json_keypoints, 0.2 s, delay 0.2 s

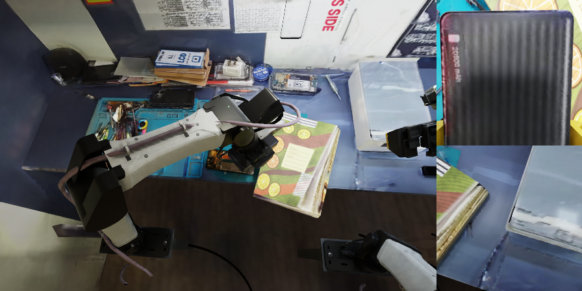R 258 -362 227, 53 17 -83, 29 -96 -1, 93. L 257 -17 120, 19 -22 -96, -73 -69 1, 63. Camera -4 3 739, 39 11 -91, 7 -99 -9
{"right": {"points": [194.2, -382.2, 327.0, 241.6, -308.1, 227.6, 273.8, -416.3, 226.6]}, "left": {"points": [234.2, 8.7, 234.5, 226.5, -45.9, 120.1, 287.1, 11.5, 119.1]}}

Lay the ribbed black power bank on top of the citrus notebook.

{"right": {"points": [194.0, -382.0, 326.9, 241.3, -307.5, 227.7, 274.0, -416.7, 226.7]}, "left": {"points": [244.5, -63.5, 236.7, 252.2, -116.9, 123.6, 299.1, -62.1, 123.9]}}
